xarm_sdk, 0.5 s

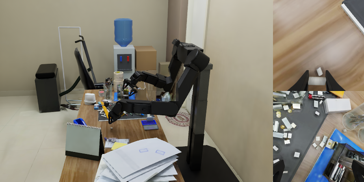R 446 -228 101, 57 0 -82, 48 -81 33, 99. L 577 228 56, 44 -26 -86, -54 -84 -3, 24. Camera 533 1733 824, -8 -94 -34, -100 9 0
right.set_servo_cartesian([446.3, -227.9, 101.0, 158.2, -27.5, 41.3])
right.set_gripper_position(843)
left.set_servo_cartesian([576.7, 227.8, 56.1, -178.1, -30.9, -33.8])
left.set_gripper_position(203)

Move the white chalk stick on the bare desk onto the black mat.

left.set_servo_cartesian([551.1, 160.9, 44.3, -180.4, -29.5, -33.1])
left.set_gripper_position(111)
